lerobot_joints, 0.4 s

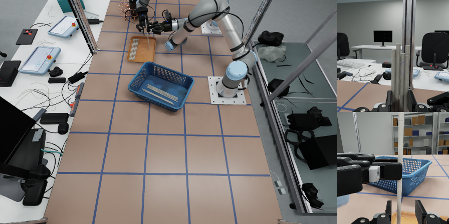R joints 84 -51 84 -62 -20 -153, 597 -44 154, -21 97 -14, 98 21 -5, 35. L joints -131 -140 -99 56 142 -2, 579 -23 205, 98 20 -6, 20 -98 0, 24. Camera 459 1128 1024, -3 -48 -87, -100 0 4
{"right_j1.pos": 83.8, "right_j2.pos": -50.9, "right_j3.pos": 84.4, "right_j4.pos": -61.6, "right_j5.pos": -19.9, "right_j6.pos": -153.0, "right_grip.pos": 40, "left_j1.pos": -130.9, "left_j2.pos": -139.9, "left_j3.pos": -98.7, "left_j4.pos": 56.3, "left_j5.pos": 142.0, "left_j6.pos": -2.1, "left_grip.pos": 27}

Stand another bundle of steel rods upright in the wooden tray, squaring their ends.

{"right_j1.pos": 85.8, "right_j2.pos": -51.9, "right_j3.pos": 86.9, "right_j4.pos": -65.9, "right_j5.pos": -18.2, "right_j6.pos": -150.1, "right_grip.pos": 41, "left_j1.pos": -131.4, "left_j2.pos": -141.2, "left_j3.pos": -97.0, "left_j4.pos": 56.3, "left_j5.pos": 142.7, "left_j6.pos": -1.9, "left_grip.pos": 0}
